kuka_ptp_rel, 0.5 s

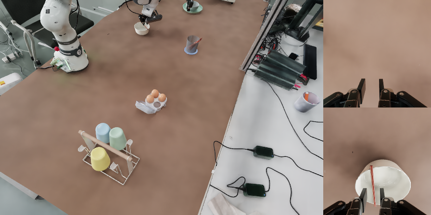R joints 33 25 31 -124 22 147 76, 191 23 83, -34 23 -91, -55 -83 0, 27. L joints -25 4 -5 -136 4 137 -63, 425 294 141, -3 6 -100, 50 -86 -7, 27. Camera 848 -1139 871, -21 54 -82, 89 44 6

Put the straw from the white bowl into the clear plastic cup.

R: PTP_REL {A1 0.42, A2 1.83, A3 -0.34, A4 0.16, A5 -0.39, A6 1.59, A7 -0.27}
R: GRIP(26.7)
L: GRIP(26.5)
